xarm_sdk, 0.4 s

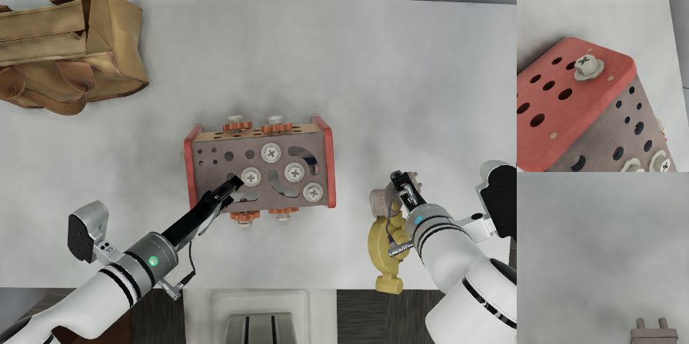R 372 -226 186, 14 -11 -98, -87 -49 -8, 36. L 373 50 217, 39 -57 -72, 67 -36 65, 41. Camera 489 4 858, -13 0 -99, 0 -100 0
right.set_servo_cartesian([372.3, -226.4, 185.5, -175.6, -9.3, -61.5])
right.set_gripper_position(498)
left.set_servo_cartesian([372.5, 50.4, 217.3, 138.1, 13.9, 49.6])
left.set_gripper_position(568)

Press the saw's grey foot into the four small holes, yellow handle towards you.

right.set_servo_cartesian([379.9, -180.0, 212.4, -174.2, -0.8, -64.1])
right.set_gripper_position(244)
left.set_servo_cartesian([369.1, 63.3, 223.1, 133.5, 0.6, 38.8])
left.set_gripper_position(563)
